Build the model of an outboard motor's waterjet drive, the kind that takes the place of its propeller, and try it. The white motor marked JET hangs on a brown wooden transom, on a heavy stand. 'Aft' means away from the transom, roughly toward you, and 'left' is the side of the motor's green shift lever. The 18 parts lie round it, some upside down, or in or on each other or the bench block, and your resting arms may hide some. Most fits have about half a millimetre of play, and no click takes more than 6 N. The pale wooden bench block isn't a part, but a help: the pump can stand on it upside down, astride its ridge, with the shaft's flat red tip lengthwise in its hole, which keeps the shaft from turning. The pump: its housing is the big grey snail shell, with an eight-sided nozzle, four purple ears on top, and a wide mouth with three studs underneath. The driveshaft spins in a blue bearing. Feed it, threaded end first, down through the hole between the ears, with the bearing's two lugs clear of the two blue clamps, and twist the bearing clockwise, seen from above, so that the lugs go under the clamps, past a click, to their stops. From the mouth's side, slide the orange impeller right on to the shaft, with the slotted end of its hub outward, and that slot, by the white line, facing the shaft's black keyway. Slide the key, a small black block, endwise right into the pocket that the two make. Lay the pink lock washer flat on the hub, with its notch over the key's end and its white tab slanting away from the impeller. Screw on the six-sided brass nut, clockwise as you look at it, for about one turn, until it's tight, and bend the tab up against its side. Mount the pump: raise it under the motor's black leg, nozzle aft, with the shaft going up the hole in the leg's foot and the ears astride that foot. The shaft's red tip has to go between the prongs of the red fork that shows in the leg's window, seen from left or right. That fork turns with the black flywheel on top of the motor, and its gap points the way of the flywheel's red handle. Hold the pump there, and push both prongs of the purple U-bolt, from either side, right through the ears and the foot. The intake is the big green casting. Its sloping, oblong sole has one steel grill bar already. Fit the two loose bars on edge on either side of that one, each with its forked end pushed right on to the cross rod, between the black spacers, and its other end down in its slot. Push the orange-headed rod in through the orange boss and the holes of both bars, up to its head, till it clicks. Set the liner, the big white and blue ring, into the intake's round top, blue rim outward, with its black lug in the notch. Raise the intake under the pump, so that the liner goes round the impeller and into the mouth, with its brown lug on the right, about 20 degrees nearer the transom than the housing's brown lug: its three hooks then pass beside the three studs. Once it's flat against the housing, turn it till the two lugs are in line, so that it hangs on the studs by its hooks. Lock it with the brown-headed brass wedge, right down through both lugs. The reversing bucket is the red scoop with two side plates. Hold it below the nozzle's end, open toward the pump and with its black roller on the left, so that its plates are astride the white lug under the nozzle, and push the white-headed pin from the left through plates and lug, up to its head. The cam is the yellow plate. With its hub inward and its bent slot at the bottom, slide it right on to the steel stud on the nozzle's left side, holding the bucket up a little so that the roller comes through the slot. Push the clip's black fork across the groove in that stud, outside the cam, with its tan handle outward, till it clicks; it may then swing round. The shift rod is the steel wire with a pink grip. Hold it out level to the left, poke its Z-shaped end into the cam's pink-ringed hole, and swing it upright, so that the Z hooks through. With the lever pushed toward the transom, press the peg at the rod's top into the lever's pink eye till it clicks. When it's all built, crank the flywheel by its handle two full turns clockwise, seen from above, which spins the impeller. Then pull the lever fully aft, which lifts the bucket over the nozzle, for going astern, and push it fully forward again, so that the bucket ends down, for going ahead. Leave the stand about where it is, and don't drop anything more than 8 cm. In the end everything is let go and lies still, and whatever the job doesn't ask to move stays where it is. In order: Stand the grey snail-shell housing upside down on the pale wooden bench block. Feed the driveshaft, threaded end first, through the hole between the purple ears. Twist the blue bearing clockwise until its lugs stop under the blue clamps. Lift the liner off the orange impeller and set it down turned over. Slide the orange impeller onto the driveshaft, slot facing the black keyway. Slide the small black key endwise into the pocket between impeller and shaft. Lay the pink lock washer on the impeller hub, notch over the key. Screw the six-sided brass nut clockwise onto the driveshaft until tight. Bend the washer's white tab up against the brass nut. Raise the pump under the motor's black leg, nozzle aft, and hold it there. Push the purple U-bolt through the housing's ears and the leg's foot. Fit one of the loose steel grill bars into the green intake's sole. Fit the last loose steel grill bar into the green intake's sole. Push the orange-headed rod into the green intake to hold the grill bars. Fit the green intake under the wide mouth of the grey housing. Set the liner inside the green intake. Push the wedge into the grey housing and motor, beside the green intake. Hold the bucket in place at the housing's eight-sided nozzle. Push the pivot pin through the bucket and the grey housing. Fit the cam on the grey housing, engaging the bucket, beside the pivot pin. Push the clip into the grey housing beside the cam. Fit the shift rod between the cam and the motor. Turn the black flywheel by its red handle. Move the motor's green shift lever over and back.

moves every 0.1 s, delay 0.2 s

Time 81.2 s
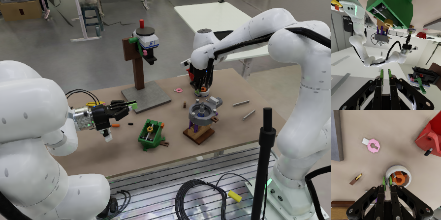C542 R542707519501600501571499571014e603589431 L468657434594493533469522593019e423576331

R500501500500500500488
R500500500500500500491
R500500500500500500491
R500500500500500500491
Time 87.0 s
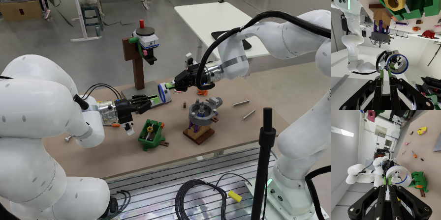C542 R497650453406511467500594533009e617577395 L489656442594493533469522593019e425576335

R498498497
R499500498
hold
hold
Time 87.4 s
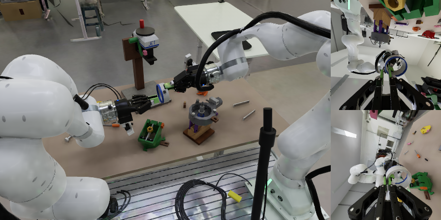C542 R495649451406508467497595531009e617577395 L489656442594493533469522593019e425576335

hold
L503500501
L505500501
L509500503499500499500
L511500504
L510501504
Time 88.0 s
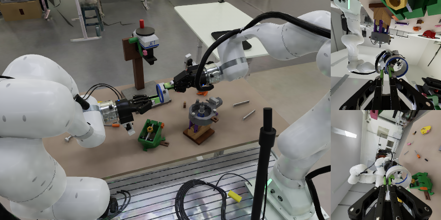C542 R495649451406508467497595532009e617577395 L490656442594492533469522592019e426576335

L508500503
L506500503
L508499503
L506500503
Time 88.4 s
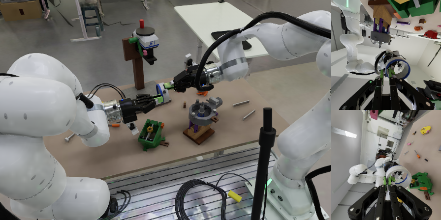C542 R495649451406508467497595532009e617577395 L494656443594492533469523592019e426576337

L505500502
L504500502
L504500502
L502500502
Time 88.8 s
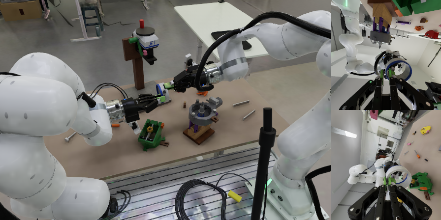C542 R495649451406508467497595532009e617577394 L496655443594492533469523592019e426576337

L500500501500500500481
L500500501500500500481
L500500500500500500485
L501500500500500500493
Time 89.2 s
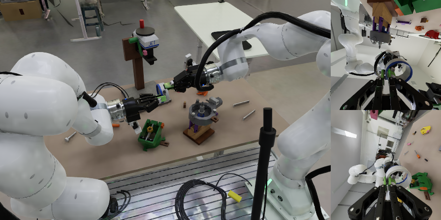C542 R495649451406508467497595532009e617577394 L497655444594492533469523592015e426576338

L501500500500500500494
L501500500500500500494
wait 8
R500500500500500500514
R500500500500500500510
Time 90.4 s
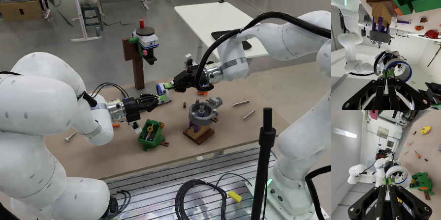C542 R495649451406508467497595532009e617577394 L497655444594492534469523592006e426576338

R500500500500500500510
R500500499 L497500501
L497499501
hold
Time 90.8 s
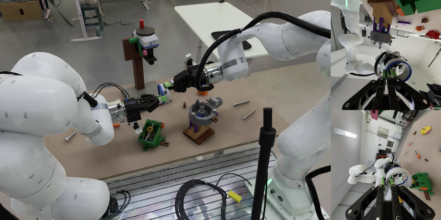C542 R495649451406508467497595532019e618577394 L497656444594492533469523592006e426576338

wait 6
R504500502
R508499503
R518499506
R525498507
R532499510500500495500
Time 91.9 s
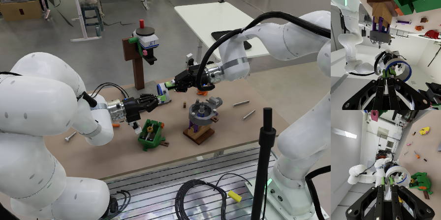C542 R497649452406508468497595532018e618577393 L497655444594492534469523592006e426576337

R534500511501501491500
R523499507502500493500
R523501507501501492500 L500502501500501502494
R527507510501501488500 L501504502501501504494
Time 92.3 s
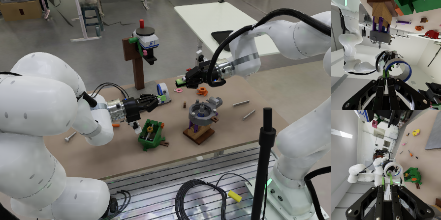C542 R508649456406514469503595532018e621577389 L497655444594492534469523592006e426576337

R530502512502502488500 L501504504501501504494
R529499509502502488500 L503507504500503507494
R531505510502502486500 L503511505500504510494
R530504511502502487500 L503510507501503510494
